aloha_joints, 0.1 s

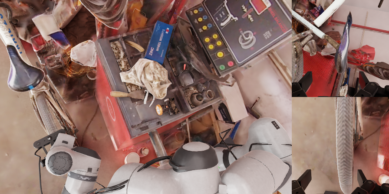R joints 84 69 -26 -79 27 153 47, 381 262 -101, 25 9 -96, 8 -99 -7, 88. L joints 35 67 -11 -87 -80 106 48, 675 428 -18, 47 -87 -15, 26 -2 97, 88. Camera 209 153 929, 23 -35 -91, -45 -86 22
[0.602, 1.164, -0.190, -1.512, -1.388, 1.841, 0.841, 1.00, 1.459, 1.209, -0.462, -1.385, 0.473, 2.670, 0.825, 1.00]

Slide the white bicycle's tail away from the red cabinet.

[0.604, 1.161, -0.191, -1.515, -1.386, 1.831, 0.842, 1.00, 1.476, 1.152, -0.473, -1.480, 0.470, 2.699, 0.796, 1.00]
